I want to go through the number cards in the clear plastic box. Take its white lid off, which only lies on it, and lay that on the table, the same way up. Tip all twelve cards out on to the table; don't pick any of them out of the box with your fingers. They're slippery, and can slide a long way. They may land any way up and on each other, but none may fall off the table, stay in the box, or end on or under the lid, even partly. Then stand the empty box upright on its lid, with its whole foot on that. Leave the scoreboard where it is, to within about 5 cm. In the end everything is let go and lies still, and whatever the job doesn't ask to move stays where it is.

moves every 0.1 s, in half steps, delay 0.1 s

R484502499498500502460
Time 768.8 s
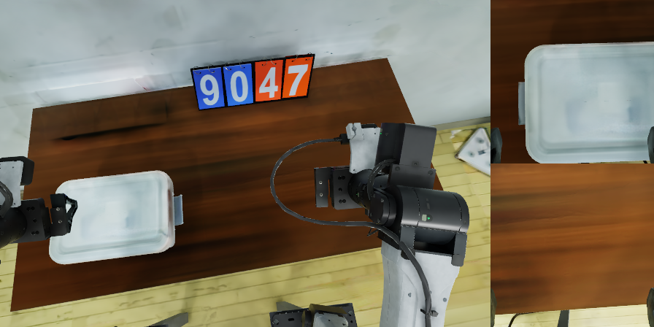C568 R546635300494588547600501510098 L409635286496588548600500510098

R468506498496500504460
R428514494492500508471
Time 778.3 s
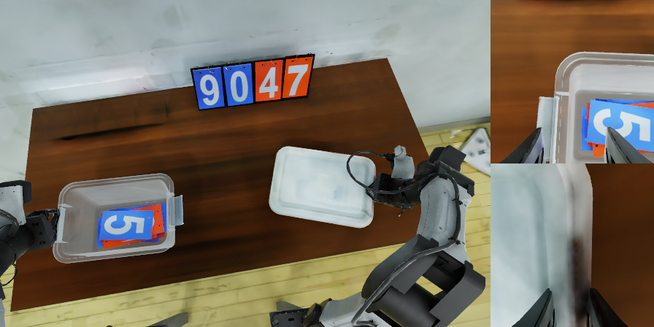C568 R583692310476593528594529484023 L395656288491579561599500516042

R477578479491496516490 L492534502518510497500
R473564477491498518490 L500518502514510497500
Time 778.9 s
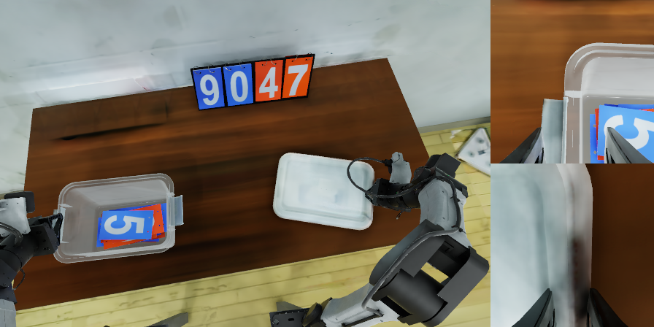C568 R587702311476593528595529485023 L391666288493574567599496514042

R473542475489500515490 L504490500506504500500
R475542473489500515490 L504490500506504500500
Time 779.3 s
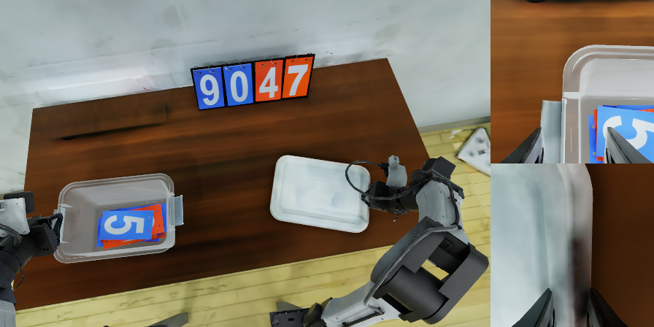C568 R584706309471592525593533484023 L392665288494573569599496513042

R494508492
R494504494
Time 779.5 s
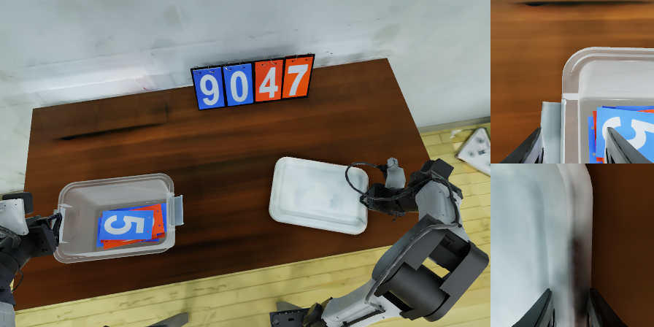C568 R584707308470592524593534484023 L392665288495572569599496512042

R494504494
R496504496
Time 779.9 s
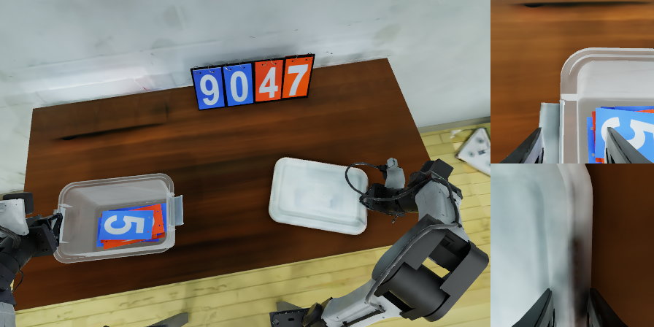C568 R584707308470592524593534484023 L392665288495571570599496511042

hold
hold
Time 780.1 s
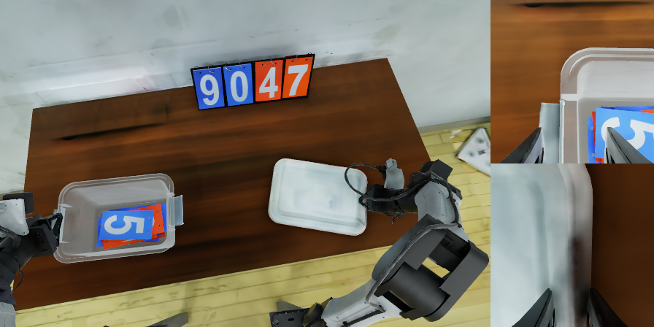C568 R584707308469592524592535484023 L392665288495571570599496511042

hold
R500500500500500500522 L496516502
R500500500500500500522 L494530506
R502500500500500500518 L496554504
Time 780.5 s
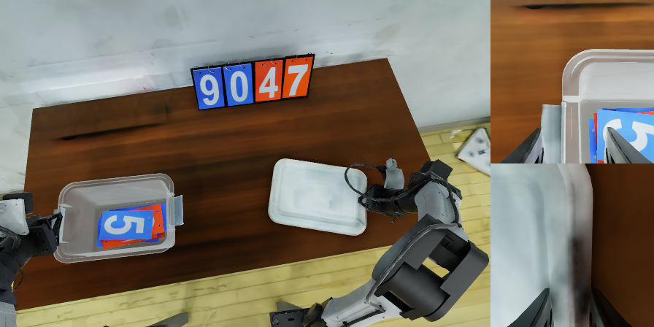C568 R583707308469592524592535484034 L392666288494571571599497511041

R502496502 L498570504496500500500
R506482502 L502566500492500498500
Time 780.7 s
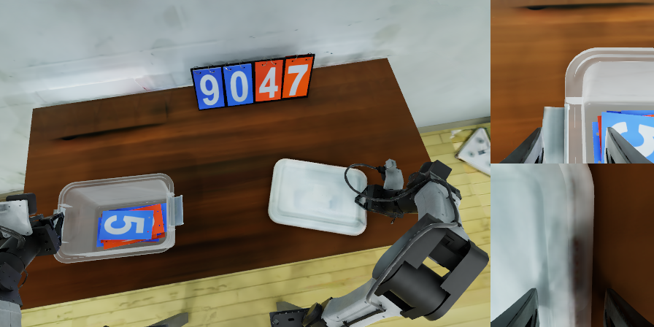C568 R583708307469592523592535484043 L391668289493570572599498511041

R506468502 L502552498492500496500
R516426503 L500530500494500498500
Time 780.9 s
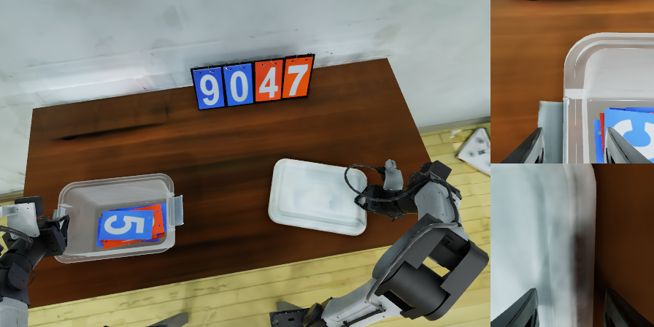C568 R582708306467592522592537484044 L391674289494570571599497511041

R531386512508502490500 L500520500
R561356515519506481500 L500514500494500498460
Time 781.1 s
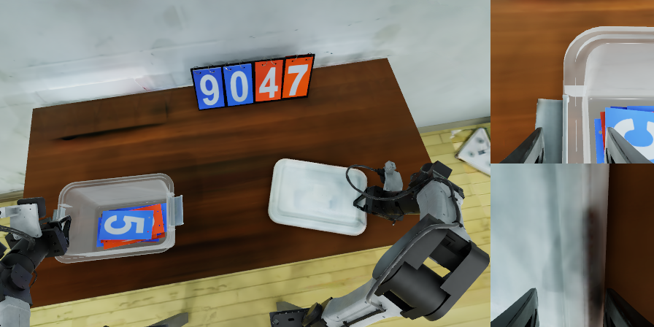C568 R581704304464592518590539482044 L391675289494570571599497511041

R580342508525510473500 L500512502496500500460
R598348493530514467500 L500512502496500500483
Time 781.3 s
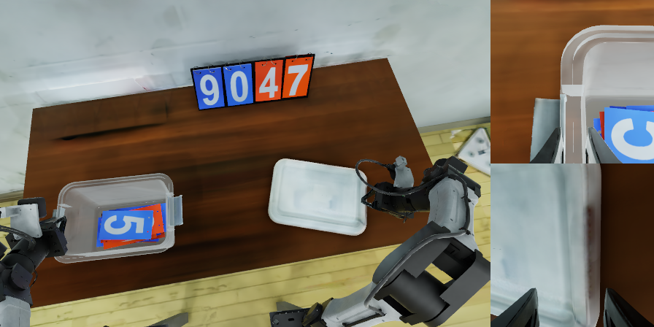C568 R585695304466592521590538480044 L391675289494570571599497511018

R607360481532518466500 L500512500494500498482
R609368473530518465500 L500512500494500498482
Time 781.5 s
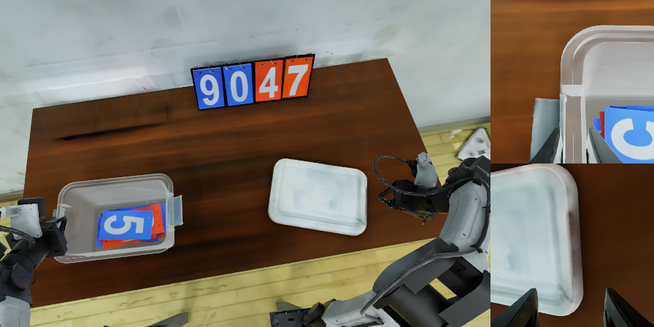C568 R591687304471592526591535479044 L391675289494570571599497511018

R606368471530518465500 L498512500
R591376476528516467500 L498500500
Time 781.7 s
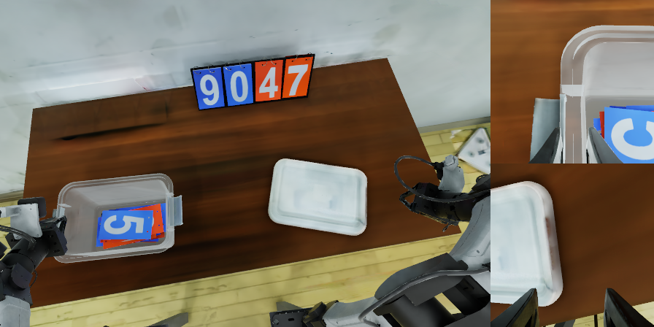C568 R602677300481592535592529473044 L391675289494570571599497511018

R577384478526514469500 L500488498
R553406487521508475500 L500470498
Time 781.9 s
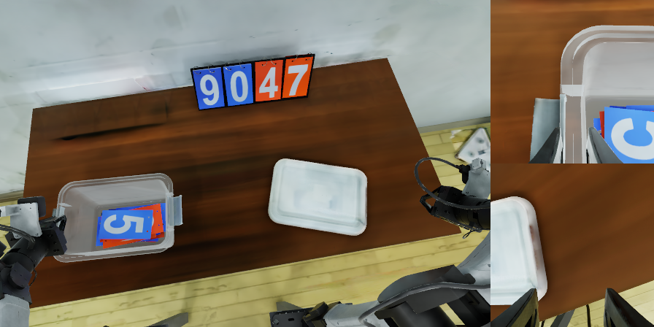C568 R610670297489591541592525470044 L391675289495570571599497510018

R536422492517504481500 L498450498
R516440499513502485500 L496454502
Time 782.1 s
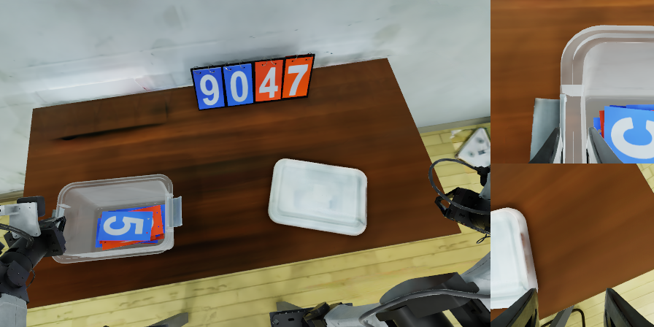C568 R614666295493590544592523468044 L391675288495573568599497511018

R510450504511500487500 L496458508508498502490
R506458504509500488500 L497460514510500502490
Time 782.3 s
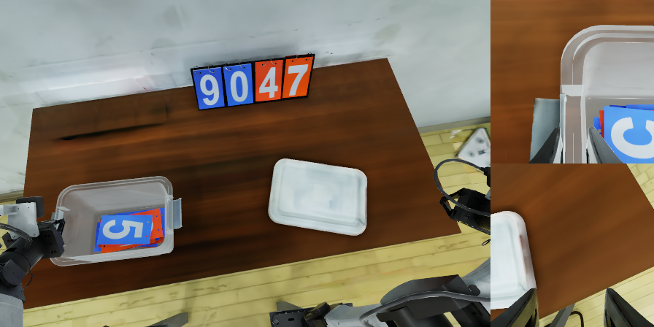C568 R615664295494589545592522468044 L391674287495575566599497511018

R506458504509500486500 L499460514510500500490
R506458504507500486500 L499460512510500500490
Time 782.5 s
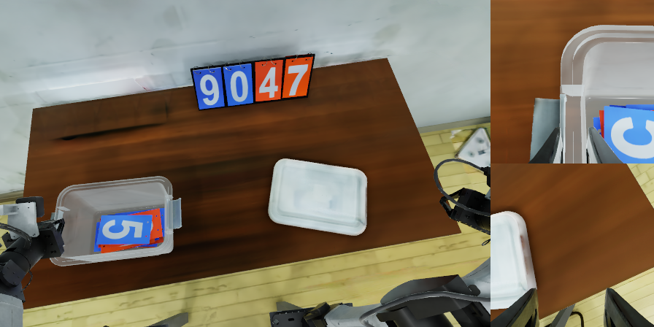C568 R615664295494589545592523468044 L391674287495575566599497511018

R506458504507500488500 L499460512510500500490
R506460504507500488500 L501464512512500501490
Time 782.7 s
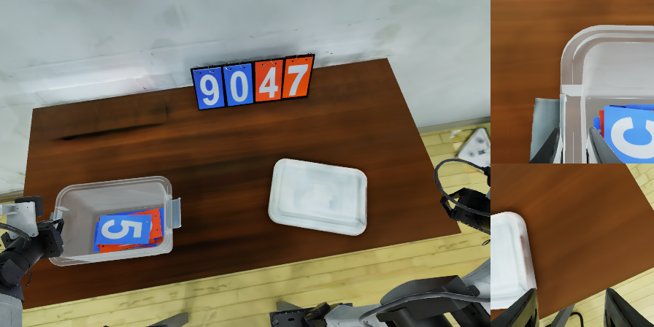C568 R615663295495589546592522468044 L390674287494575566599498512018

R502472502504500492500 L504472510510500498490
R498488500 L506480506508500498490
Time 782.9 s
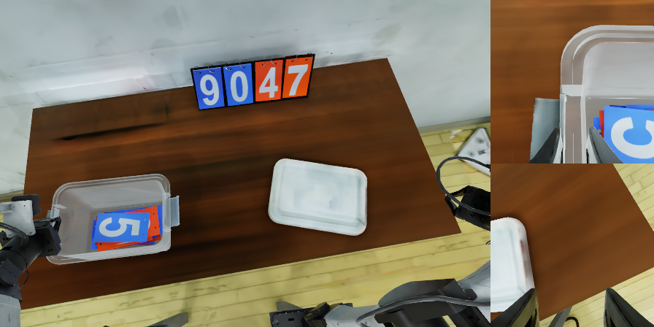C568 R616659295498588548593519469044 L390672288493574567599498512018

L506480506508502498490
L506484504506502498490
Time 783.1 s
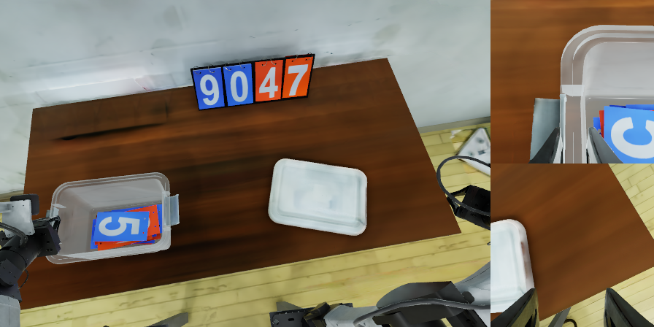C568 R616658295499587549593518469044 L390672288493574567599498512018

L506492504
L504498502
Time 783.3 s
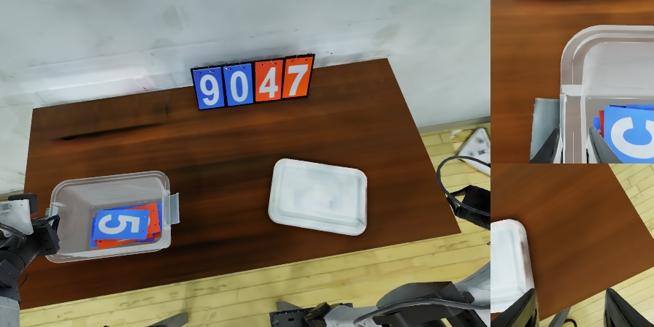C568 R616658295499587549593518469044 L390670288494572569599497512018

hold
hold
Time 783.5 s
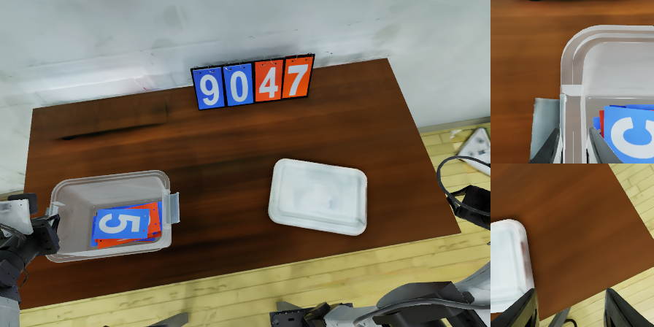C568 R616658295499587549593518469044 L391669288494572569599497512018

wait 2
L497488512500502508490
L497474522499504516490
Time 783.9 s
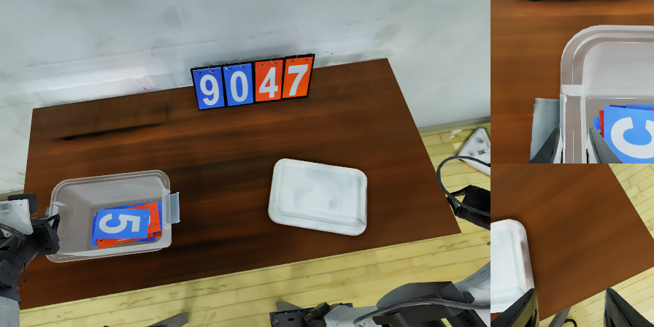C568 R616658295499587549593518469044 L391669289494572569599497511018

L487442551498510536490
L476420571497512552490
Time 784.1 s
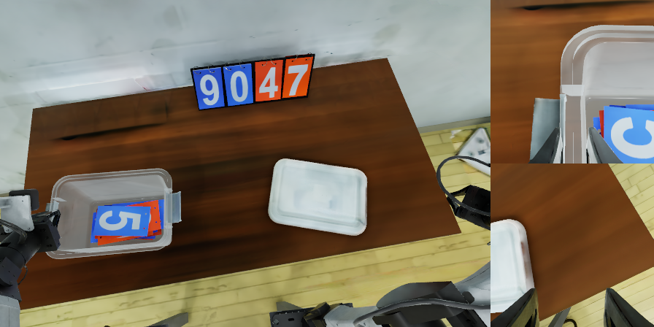C568 R616658295499587549593518469044 L392666292494570571600501508018

L466414586495514566490
L458422588492512574490
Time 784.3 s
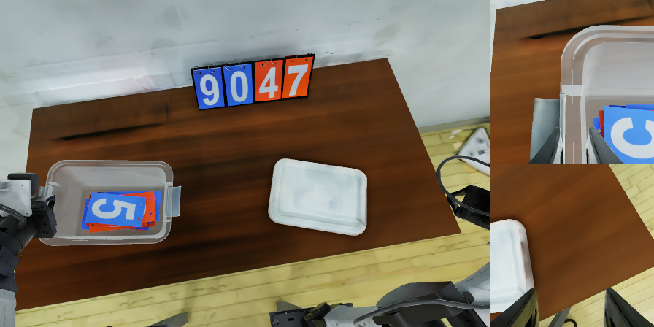C568 R616658295499587549593518469044 L392656299489567574599513502018

L452434590492510578490
L447440594494508582490
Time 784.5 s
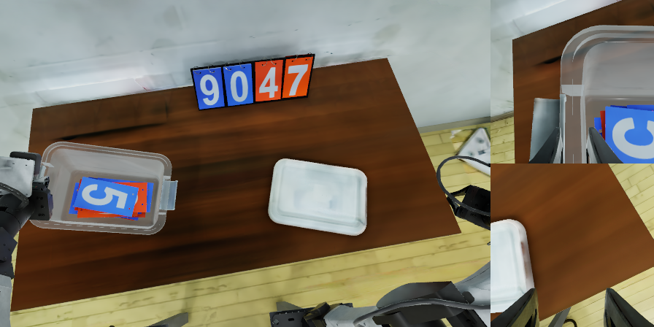C568 R616658295499587549593518469044 L392649307483564575596529497018

L445450593496508584490
L445458593496506586490
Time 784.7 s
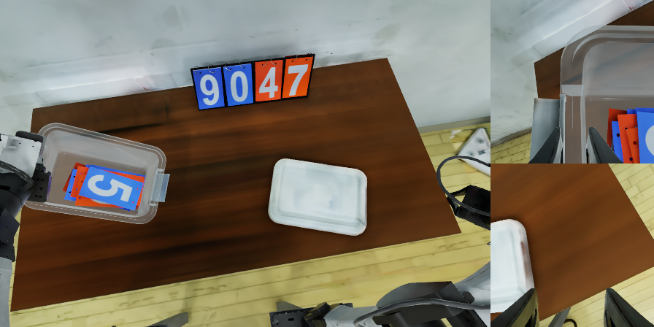C568 R616658295499587549593518469044 L391644314478560577591542493018

L445472591498506588490
L447480594500506588490
